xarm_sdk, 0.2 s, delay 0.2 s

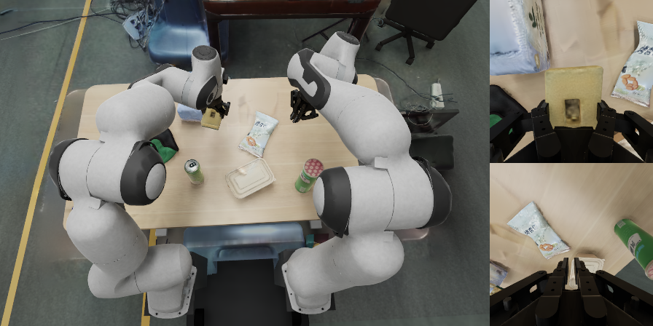R 503 -214 242, -17 28 -95, -86 -51 0, 10. L 567 89 166, -1 2 -100, -24 -97 -2, 55. Camera -19 -11 1130, 37 -2 -93, -3 -100 1
right.set_servo_cartesian([503.2, -214.0, 242.2, 179.8, 19.0, -59.1])
right.set_gripper_position(99)
left.set_servo_cartesian([567.4, 88.8, 166.5, -179.0, 1.0, -14.1])
left.set_gripper_position(553)

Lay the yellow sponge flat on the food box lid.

right.set_servo_cartesian([503.3, -213.8, 242.5, 179.8, 19.0, -59.1])
right.set_gripper_position(98)
left.set_servo_cartesian([444.1, 19.4, 155.8, -180.0, 0.0, -40.8])
left.set_gripper_position(151)
